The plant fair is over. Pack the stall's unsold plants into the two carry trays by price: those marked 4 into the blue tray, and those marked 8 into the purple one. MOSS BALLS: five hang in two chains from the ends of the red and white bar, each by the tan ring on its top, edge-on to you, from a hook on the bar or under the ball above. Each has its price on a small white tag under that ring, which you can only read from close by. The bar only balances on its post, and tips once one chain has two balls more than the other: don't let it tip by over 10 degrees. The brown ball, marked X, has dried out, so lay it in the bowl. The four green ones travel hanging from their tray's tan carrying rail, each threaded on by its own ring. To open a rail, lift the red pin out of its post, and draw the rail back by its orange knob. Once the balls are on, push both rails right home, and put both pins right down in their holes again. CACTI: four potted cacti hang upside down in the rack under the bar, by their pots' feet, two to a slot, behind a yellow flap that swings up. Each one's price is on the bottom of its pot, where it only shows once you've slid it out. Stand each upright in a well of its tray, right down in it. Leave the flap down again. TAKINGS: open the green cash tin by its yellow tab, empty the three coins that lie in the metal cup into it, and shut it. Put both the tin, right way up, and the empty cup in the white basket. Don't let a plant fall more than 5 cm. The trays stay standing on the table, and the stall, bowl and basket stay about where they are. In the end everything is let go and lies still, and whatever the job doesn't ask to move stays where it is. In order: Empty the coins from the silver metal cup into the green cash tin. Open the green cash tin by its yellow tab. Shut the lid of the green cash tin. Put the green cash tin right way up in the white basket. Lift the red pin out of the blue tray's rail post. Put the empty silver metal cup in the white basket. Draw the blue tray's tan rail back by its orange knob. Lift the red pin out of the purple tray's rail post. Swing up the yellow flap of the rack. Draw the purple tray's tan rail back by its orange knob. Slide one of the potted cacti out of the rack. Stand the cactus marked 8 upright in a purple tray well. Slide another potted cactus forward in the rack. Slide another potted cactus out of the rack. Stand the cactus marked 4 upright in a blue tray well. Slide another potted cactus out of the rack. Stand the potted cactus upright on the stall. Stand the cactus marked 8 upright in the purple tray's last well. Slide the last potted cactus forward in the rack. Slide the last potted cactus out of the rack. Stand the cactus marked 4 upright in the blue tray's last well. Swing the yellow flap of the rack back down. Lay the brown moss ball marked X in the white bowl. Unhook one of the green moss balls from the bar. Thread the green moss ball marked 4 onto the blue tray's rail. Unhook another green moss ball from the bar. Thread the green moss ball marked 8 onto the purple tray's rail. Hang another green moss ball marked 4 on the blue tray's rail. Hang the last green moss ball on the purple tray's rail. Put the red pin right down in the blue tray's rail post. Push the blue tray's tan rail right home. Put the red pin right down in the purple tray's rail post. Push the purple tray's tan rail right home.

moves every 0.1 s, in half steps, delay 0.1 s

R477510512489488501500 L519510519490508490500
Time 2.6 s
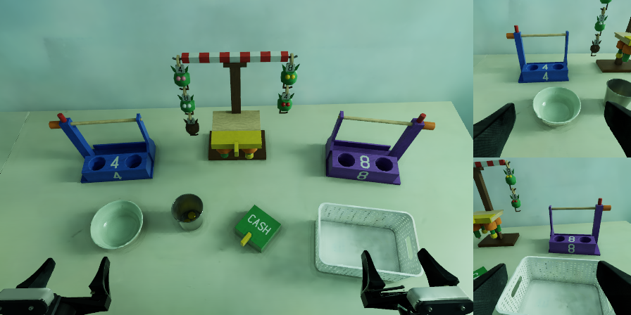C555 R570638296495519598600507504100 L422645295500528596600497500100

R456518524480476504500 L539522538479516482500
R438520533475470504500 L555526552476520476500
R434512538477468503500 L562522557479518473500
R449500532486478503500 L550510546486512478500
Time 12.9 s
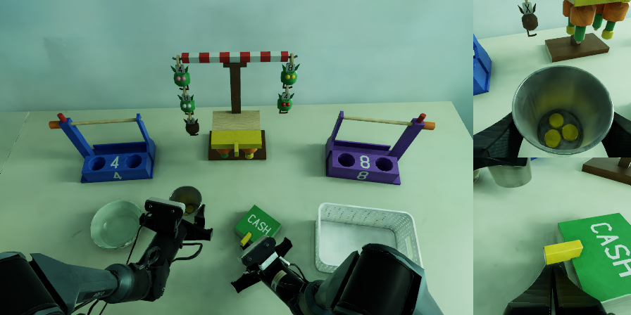C555 R501684315448555566579501561000 L467668335521546587597500477071

R505428509
R510428515
R515430519
R520432528
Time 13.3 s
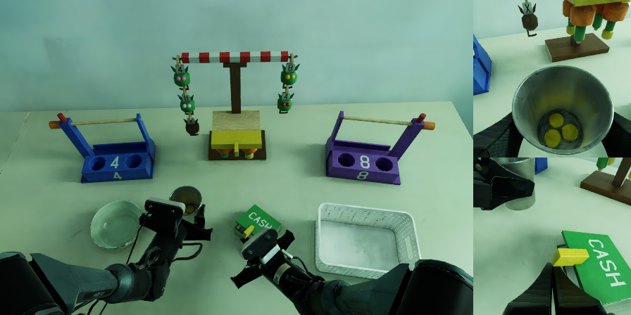C555 R502673316448555565578501562000 L467668335521546587597500477071

R522434533
R527438538
R528442540
R532448542
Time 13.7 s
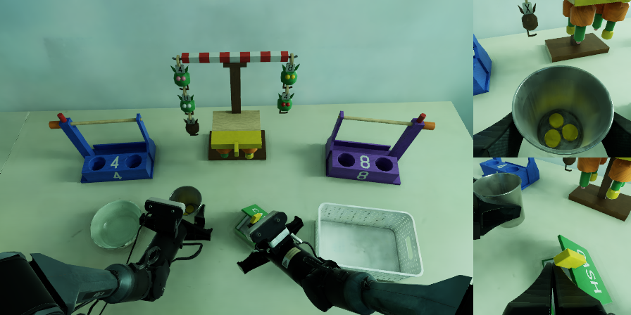C555 R506664321449555566580501561000 L467668335521546587597500477071

R533452546
R523466531
R522474529
R523478531
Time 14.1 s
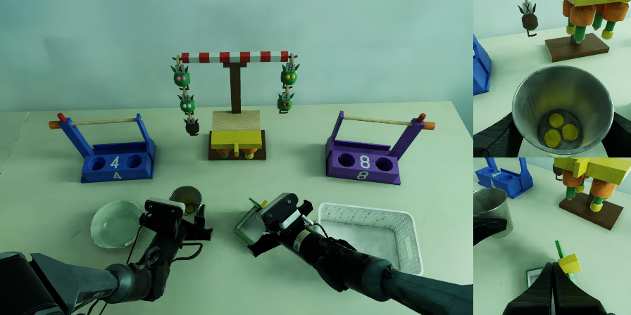C555 R511659327448555566579501561000 L467668335521546587597500477071

R527476533
R519480524
R516484521
R516486521
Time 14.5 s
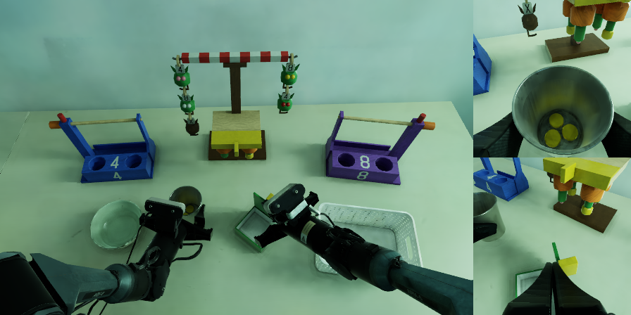C555 R514657331448555565579502562000 L467668335521546587597500477071

R517488523
R516490521
R515492519
R515494519
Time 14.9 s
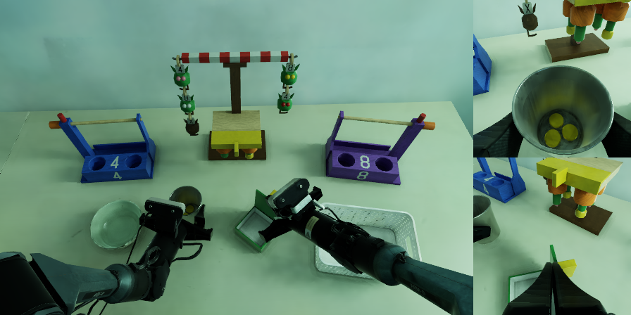C555 R516656334448554566579501562000 L467668335521546587597500477071

R515494519
R510494515
R507494512
R503494510
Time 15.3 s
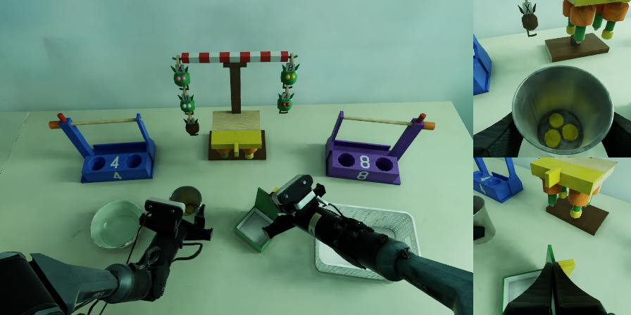C555 R518656335448555565579501562000 L467668335521546587597500477071

R502494508
R502494508
R502494508
R502494508
R501496506
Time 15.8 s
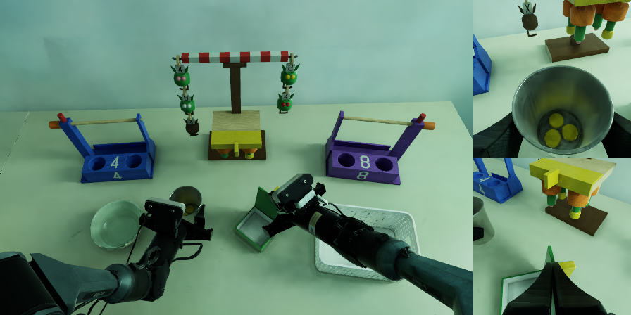C555 R518656336448554566579501561000 L467668335521546587597500477071

hold
hold
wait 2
R517482482502502495500 L521486489489508497490
R534462466503502489500 L542472477479514495490
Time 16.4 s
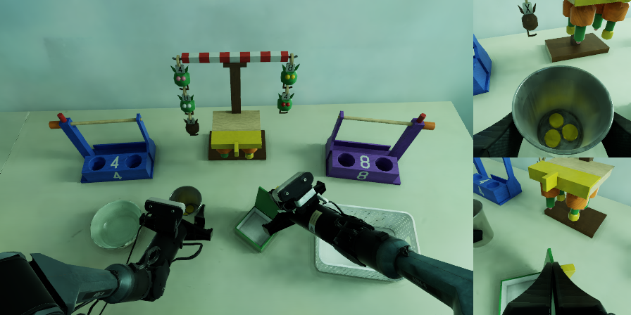C555 R518655337448554566579501561000 L467668335521546586597499476071

R540458460503502489500 L548468475477516494490
R537466476503504476500 L556466470474522494490
R533474494502506465500 L566464462470528491490
R522484499503504471500 L551474468477522494490
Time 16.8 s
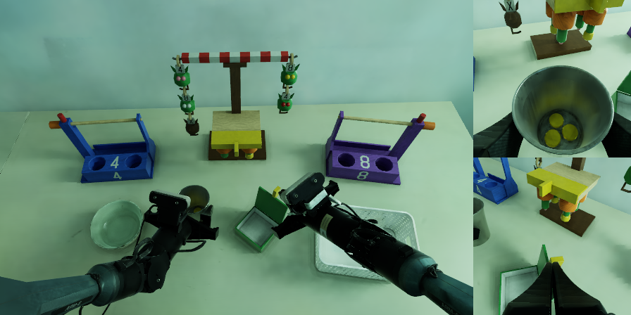C555 R524649333454556569580493559000 L474662332530555578595492469071

R518482504497502470500 L549478469477524494490
R520480508493500465500 L553480467472528494490
R524486510481498465500 L561482465468532492490
R522496507470494466500 L561486465466536491490
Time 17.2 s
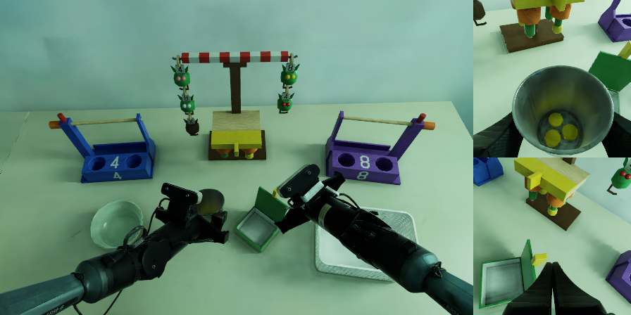C555 R527645336467564569579479558000 L482658327543564564589483458071

R520514503463492472500 L558496464466536491490
R519526501458490477500 L557502463466538491490
R519532501455486483500 L555514464464538492490
R515534499454484490500 L553524463464536492490
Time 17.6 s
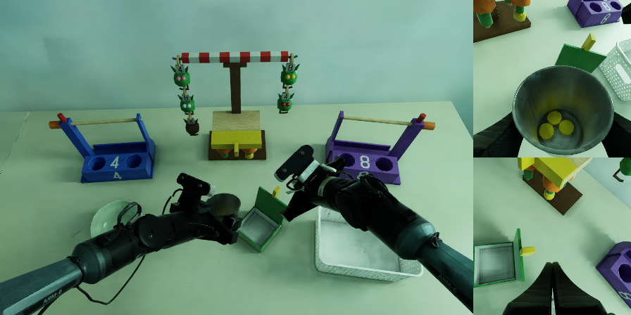C555 R531646338476580554573479564000 L491656322556571542579470446071

R512532498454480499500 L551530464463536490490
R512530496455478506500 L551530464462536488490
R504520491469482505500 L549530465463536486490
R498510488484488504500 L546528464462536484490
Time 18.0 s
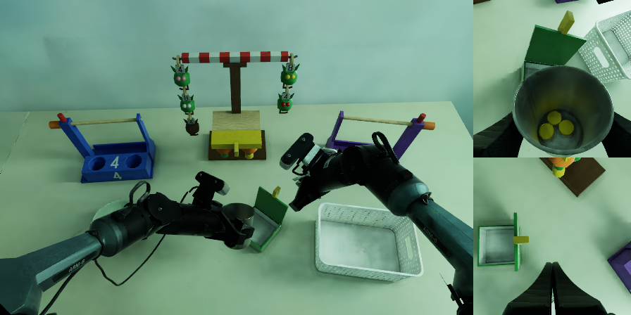C555 R534651341473591532567494574000 L498660318565574518567456440071

R493504488492494502500 L534520470473526487490
R495500491 L531516472476524488490
R495500491 L530514475477522487490
R495502491 L531514477476522485490
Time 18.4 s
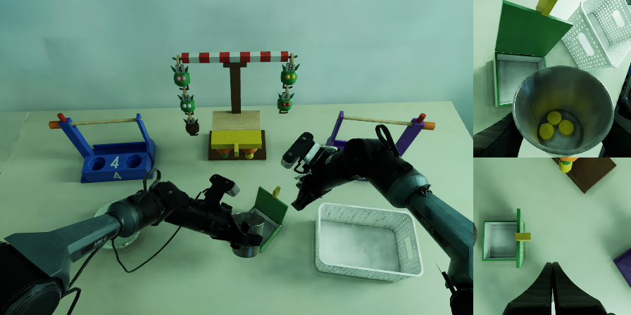C555 R534651340471592527565498576000 L503664315570571498556443439071

R496502493 L523510479483516489490
R498500496 L519508481484514488490
L517506482484514488490
L520506482483516489490
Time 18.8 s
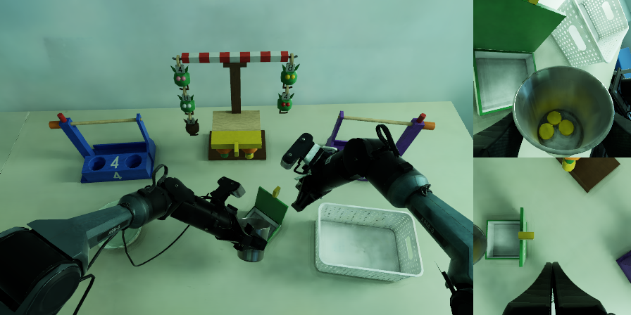C555 R533652339470592526565499576000 L506666313573567488548436440071

L519506481483516489490
L521506480484516488490
L517506482485512490490
L512502484489508492490
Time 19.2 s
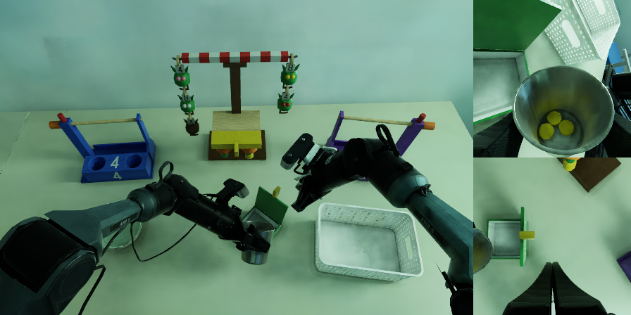C555 R533652339470592525565500576000 L509667312575563479542431441071

L507498487492506493490
L506496490493506495490
L506496490493504495490
L506498490493504495490
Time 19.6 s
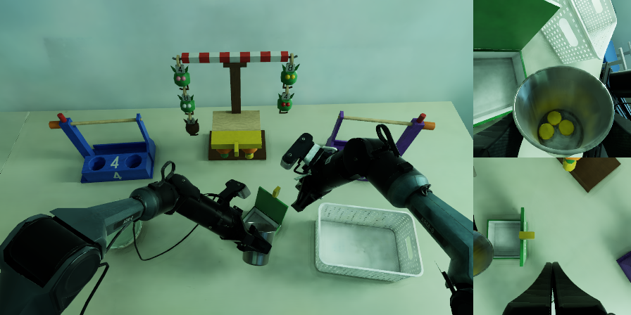C555 R533652339470592526565500576000 L509668311575561477540429442071

L504500491494504497490
L502500495
hold
hold
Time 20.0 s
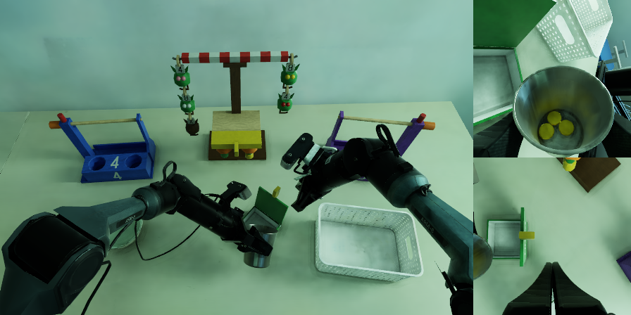C555 R533652339470592526565500576000 L510668310576559474538427443071

hold
hold
L503512505498496501490
L507524510494494501490
L508522511483486507490
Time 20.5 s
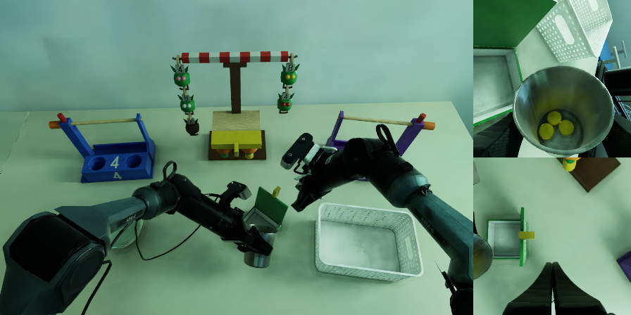C555 R533652339470592526565500576000 L510668310576559473538426444071

L510514510473478510490
L509506509466472513490
L509504509465470514490
L510502510465470514490
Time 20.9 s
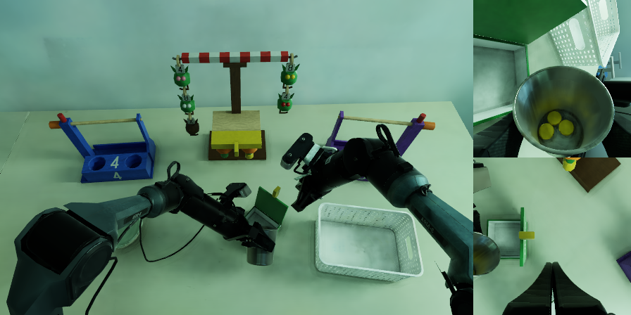C555 R533652339470592526565500576000 L511670312577558473546421460071

L509502509465470514490
L511500508465472514490
L511500508465472514490
L511502508465472514490
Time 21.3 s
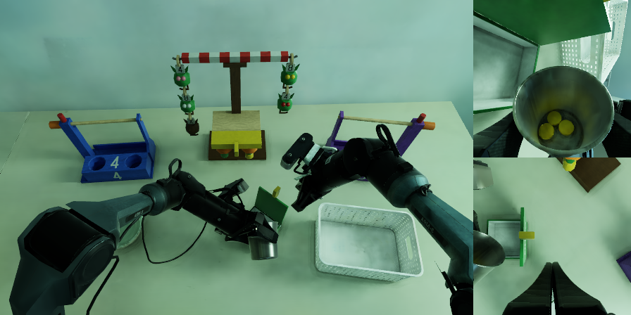C555 R533652339470592526565500576000 L513669313577558474556419486071

L507502505465474514490
L507504505463474515490
L507504505463474515490
L505502504463474515490
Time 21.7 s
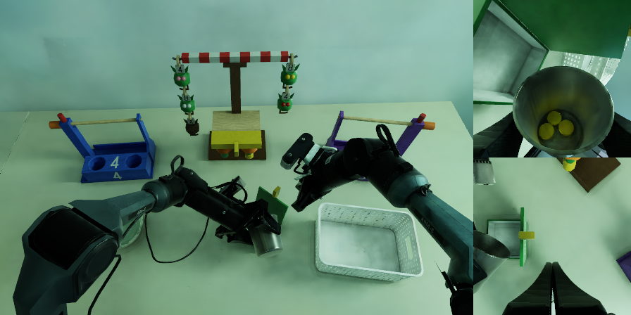C555 R533652339470592526565500576000 L514669315578558476561422512071

L505500504463476515490
L504498503465476514490
L504496503464476513490
L503498501476484510490
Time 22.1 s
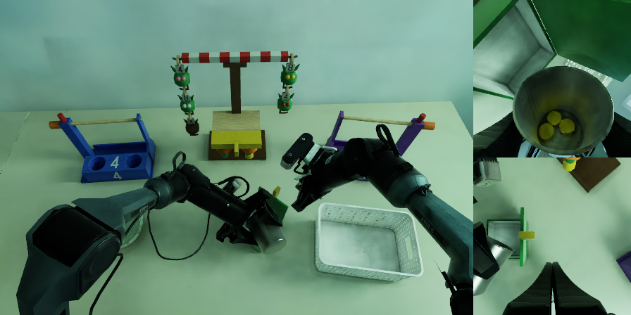C555 R533652339470592526565500576000 L515668317578558476563431537071

L499502498486492508490
L497502499486492508490
L498502501480486509490
L500500504473482512490
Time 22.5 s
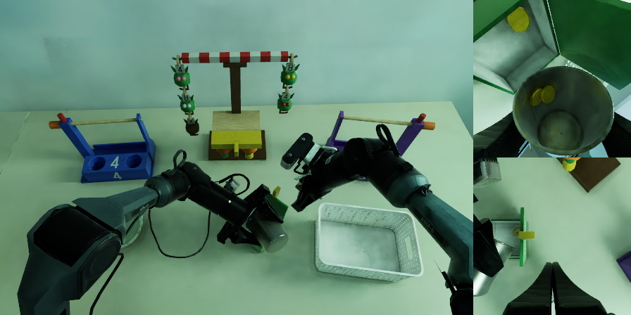C555 R533652339470592526565500576000 L515667317578558475561438549071

L498500505471480513490
L498502505471480513490
L497502504470480512490
L496504502480486509490
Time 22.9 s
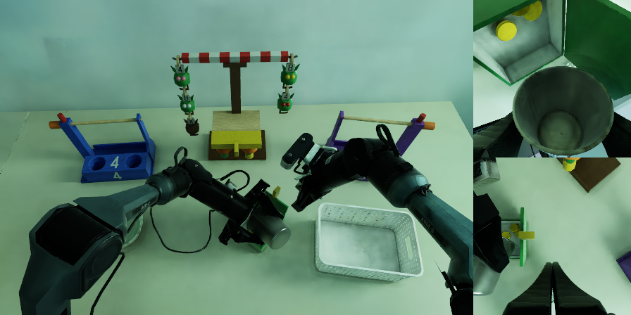C555 R533652339470592526565500576000 L516666318578558475558450565071

L496506500489492506490
L496506500
L496506500
L496506500
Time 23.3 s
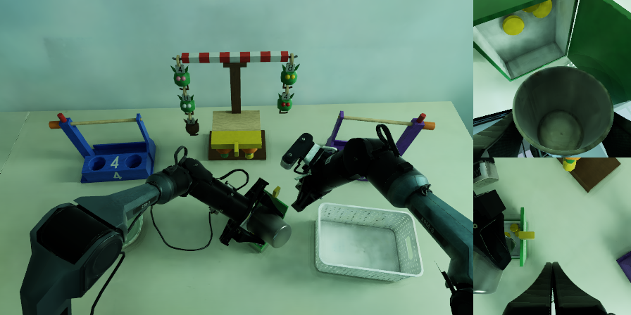C555 R533652339470592526565500576000 L516666319578557475555455570071

L496506500
L497506499
L497506499
L497504499
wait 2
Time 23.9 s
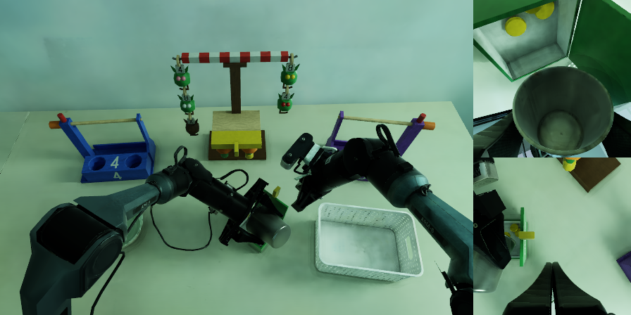C555 R533652339470592526565500576000 L516666319577558475556456570071

hold
L498500496512508498490
L499496494526518493490
L499492489537526489490
L501488488541530487490
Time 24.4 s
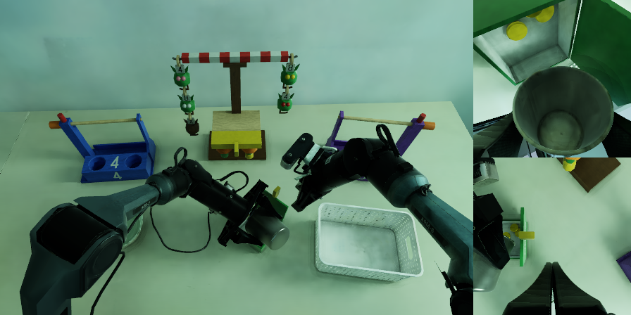C555 R533652339470592526565500576000 L515667318577559475559451565071

L501484488543530486490
L502480490544530485490
L502480487544532485490
L502480487544532485490
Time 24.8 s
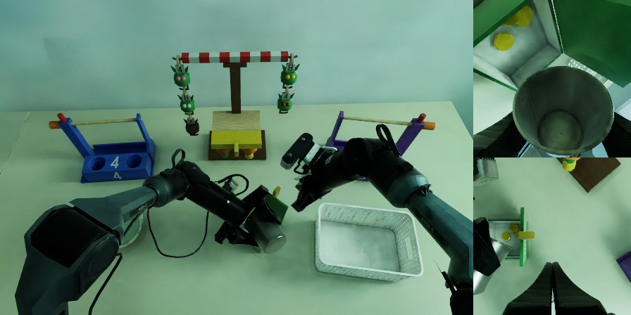C555 R533652339470592526565500576000 L514667317577559475564436543071

R491502505502490508500 L501482486542532485490
R483502511505480518500 L502482483542532485490
R478502514508472523500 L500482484542532485490
R474502516511470526500 L500480484543532484490
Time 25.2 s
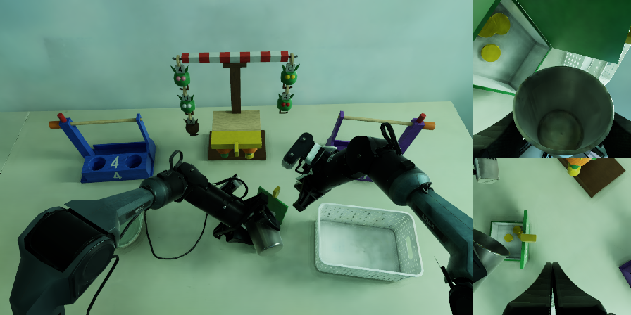C555 R532652340464590524559502580000 L513666315576559474564425517071

R473502517516472526500 L500480487545530487490
R474502514516474526500 L498480488546528489490
R475508513518476525500 L491480491547524495490
R476514515519478524500 L484482495549520503490
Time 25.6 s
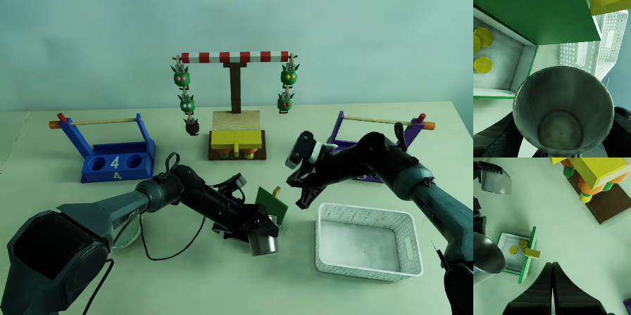C555 R528652343446581524545504589000 L512665314576561476560421489071

R483534511516486517500 L476484502550510512490
R492550506509492509500 L472486506548504518490
R499542503 L467488511547498520490
R501524502 L465488514546494523490
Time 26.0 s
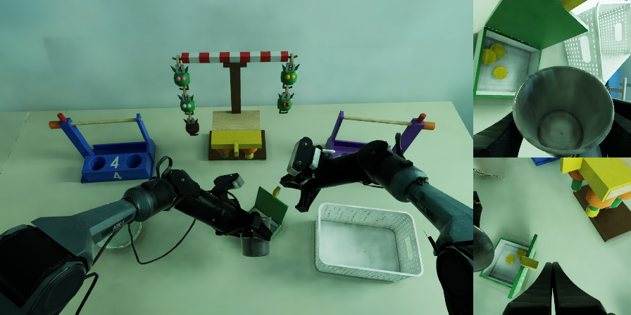C555 R525656345437574525537501593000 L507664314570571489565431467071

R486500482501502497500 L461486516545490521490
R471486463497502495500 L462486518545488521490
R458484447496502493500 L460484519546488518490
R452484440497502490500 L460484523550490517490
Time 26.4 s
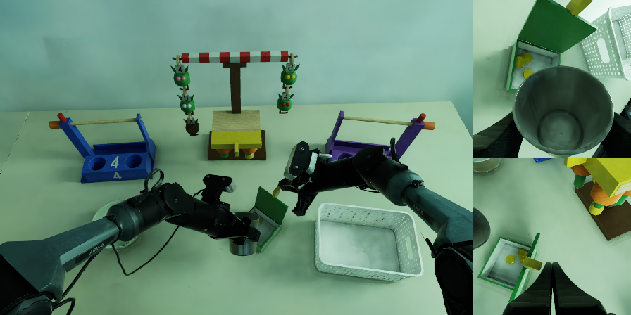C555 R523657343438574525538500593000 L500663316560580509574450456071

R453496437497502490500 L459482524550490514490
R453506437497502490500 L457480525552492513490
R455516440499502489500 L455478526553492510490
R456524444498502488500 L453476527554492508490
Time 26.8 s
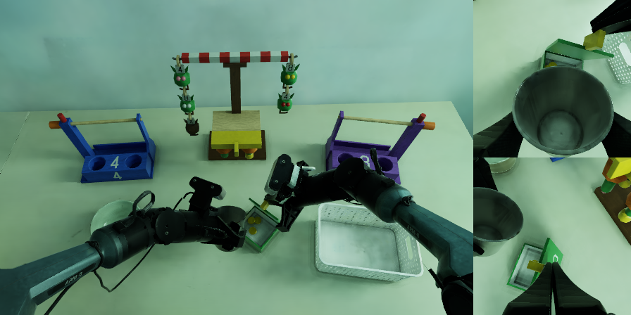C555 R514657333441578523538501593000 L491662319551580532580470449071

R461534448498500488500 L452474530555494505490
R465540451499500489500 L451472531556494502490
R468548456499502489500 L446468531556496499490
R471552463499502489500 L448466530554498496490
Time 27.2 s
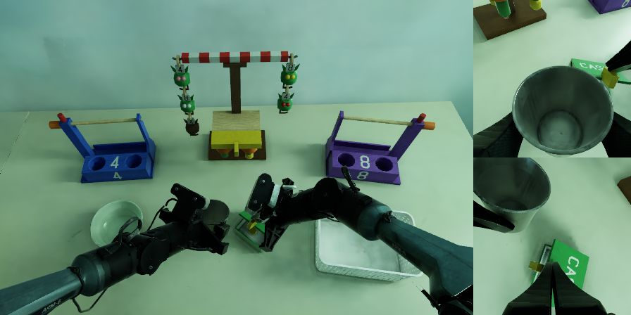C555 R507662324446582521537501593000 L482662322545571555584488446071

R482542475498502492500 L468468524539500493490
R492536484499502494500 L472466524534498491490
R497528490 L473468521530498488490
R497526490500500496500 L470470520530498488490
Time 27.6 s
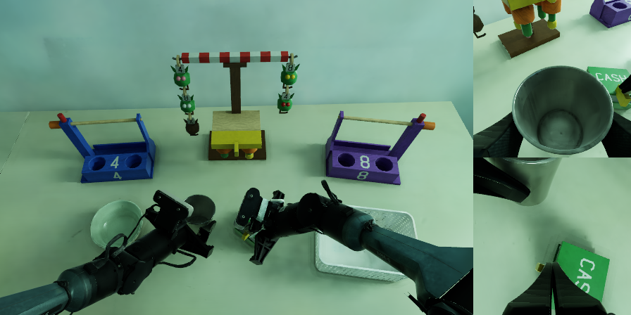C555 R503668320449584520538501593000 L474660325545559567584498446071

R497522490 L475470518526500489490
R497520490 L483472516522500490490
R498516492 L491476514517500493490
R498518492 L498480510513500495490
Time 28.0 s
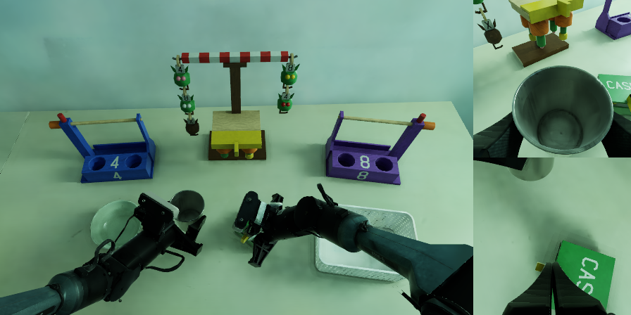C555 R503670319450584520538501593000 L470658327546550574585501447071

R498520492500500496500 L501484506509500495490
R497522490 L503486505507502496490
R497524490 L503488505505502497490
R498520492 L505488504505502497490
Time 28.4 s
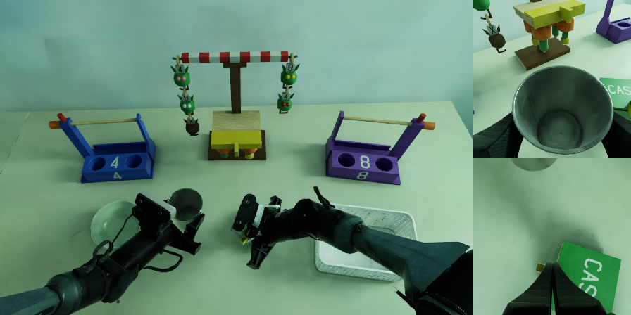C555 R502672319451585519538501593000 L469657328546548575585501447071

R501514493 L505488504505500497490
R502508495 L505490504
R502508495 L504492503
R502508495 L501496502
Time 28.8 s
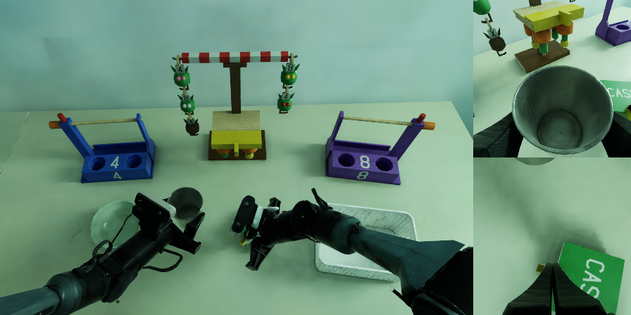C555 R502673319451585519538501592000 L469656328547546575585502447071

R502508495
R502508495
R503508494
R503508494
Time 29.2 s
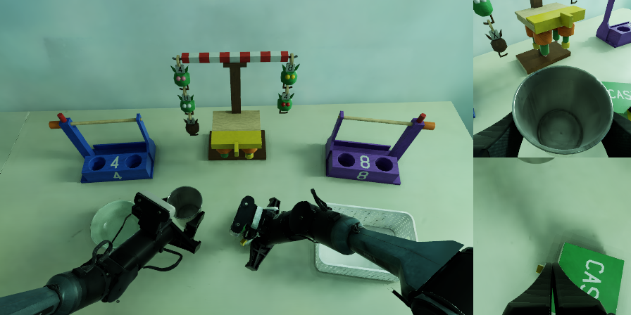C555 R502674319451585520538500592000 L469656329546545576585502447071

R503508494
R503506494
R503506494
R502506495
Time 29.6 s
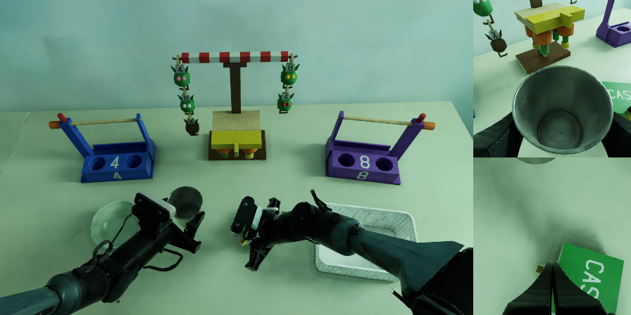C555 R502674319451585521538499592000 L469656329547545576585502447071

R503506496
R503506496
R503506496
R503506496
R503506496
R503506496
R503506496
R505482497499490494540
R507458501502482490540
R508460502504470486540
R507464512509460486540
R504464525514458488540
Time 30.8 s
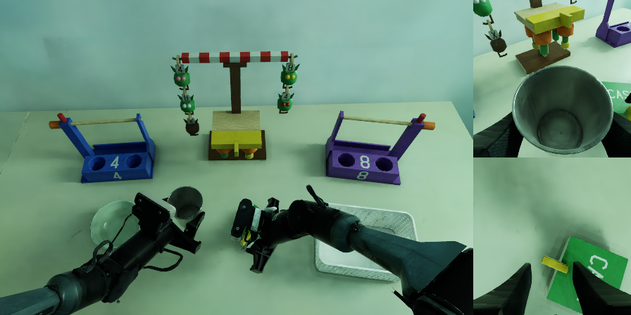C555 R503673317456588514527498596054 L469656329547545576585502447071

R504470529514456488537
R506478528512456484521
R507482526512456484507
R508482528512456484500
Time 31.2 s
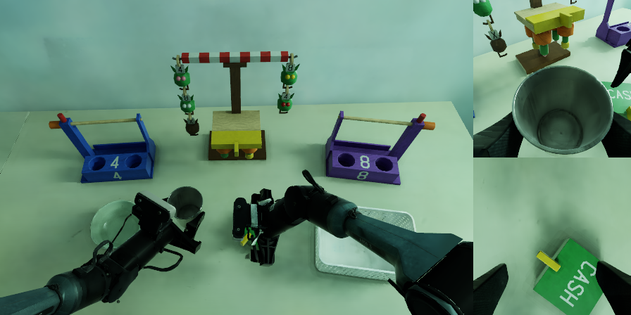C555 R504672319460591508503493600099 L469656329547545576585502447071

R508480528512456484500
R508480528512456484500
R510480527511456483500
R510482527511456483500
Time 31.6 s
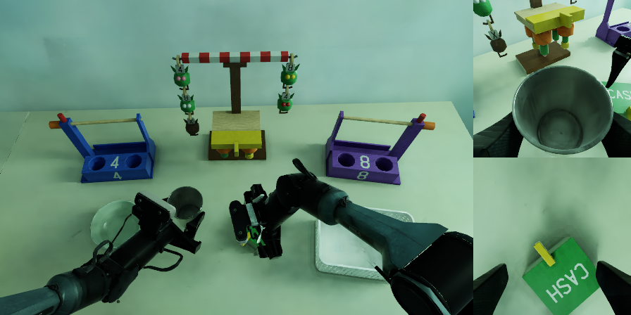C555 R505672321468595502477490597099 L469656329547545576585502447071

R510482527511456483500
R509480525508456482500
R508480523508456482500
R508480523508456480500
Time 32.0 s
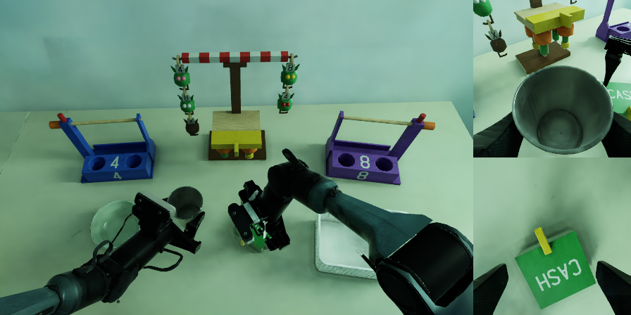C555 R507673323478598498453491588099 L469656329547545576585502447071

R507482521508456480500
R507482521508456480500
R508480523508456480500
R504480520506470486500
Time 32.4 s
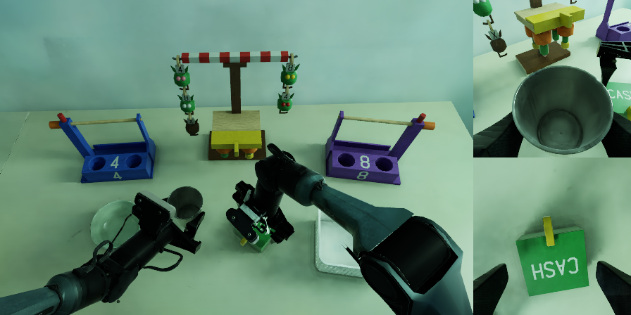C555 R508673325491599495433497574099 L469656329547545576585502447071

R501478515505484493500
R499478512504494500500
R497478511
R495478512
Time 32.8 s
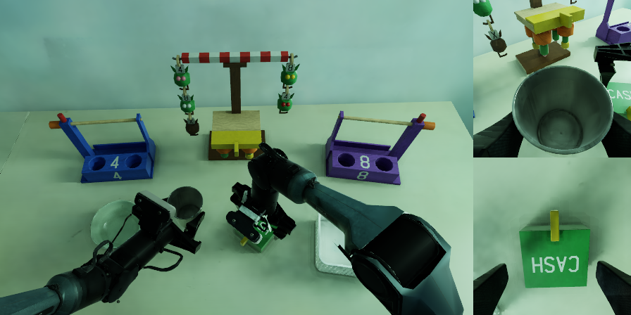C555 R509673326496600495426500567099 L469656329547545576585502447071

R495478512
R496480509
R498486505
R499490503
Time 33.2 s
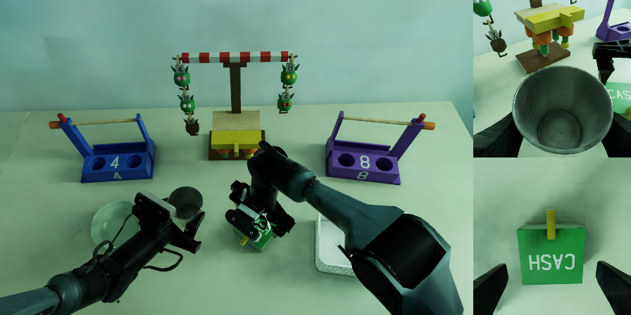C555 R509672326496600496425499566099 L469656329547545576585502447071

R499492503
R499492503
R501496502
hold
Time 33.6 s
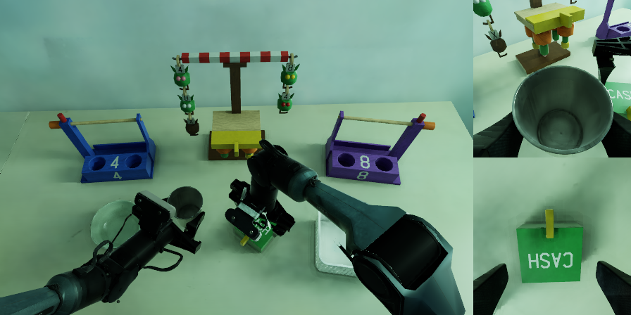C555 R508671327495600497425498566099 L469656329547545576585502447071

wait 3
R502520499
R502536499
R500546500499500498500
R498548501
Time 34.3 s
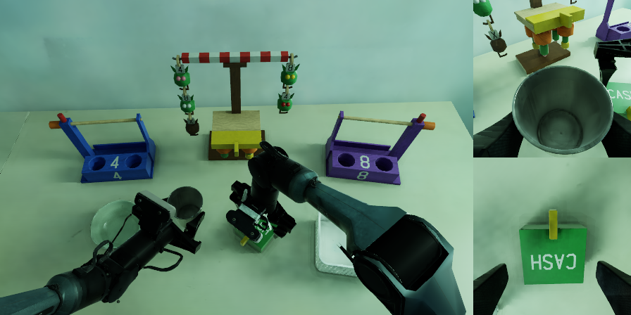C555 R509672326495600496425499566099 L469656329547545576585502447071

R498538501
R499534498
R497532499
R497534499
